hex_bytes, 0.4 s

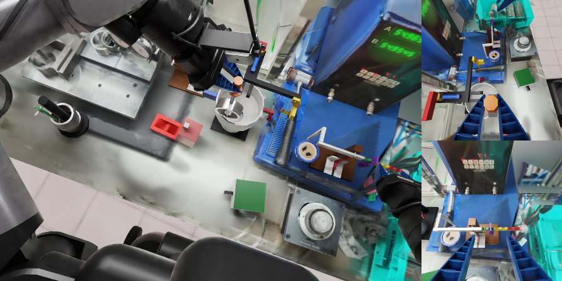R 430 586 91, 23 71 67, 95 0 -32, 49. L 83 509 252, 69 69 -20, -34 6 -94, 18. Camera 882, 6 96 26, 100 -6 0

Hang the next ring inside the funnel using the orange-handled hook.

8008008008008008008198447E88438027FE810FFF
